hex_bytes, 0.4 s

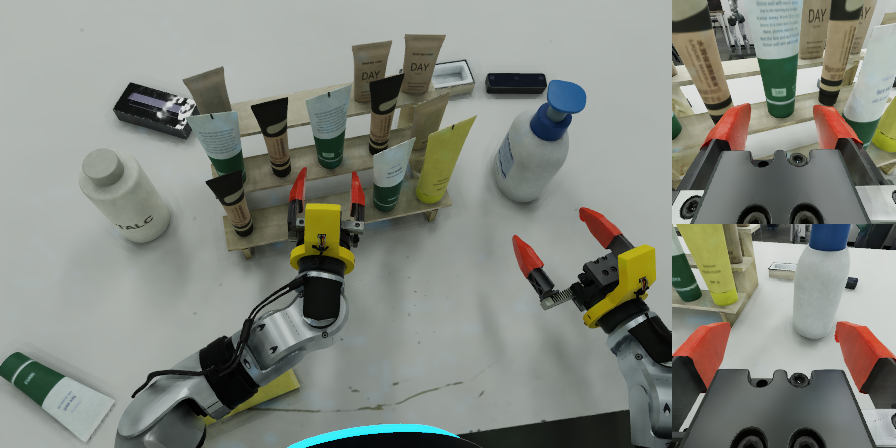R 253 550 243, -38 18 91, 92 1 39, 87. L -9 526 298, 5 6 100, 100 1 -6, 52. Camera 639, 0 91 41, 100 0 0

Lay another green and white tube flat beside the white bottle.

8008008008008008000007FE7F27FE7FC7F282A68A
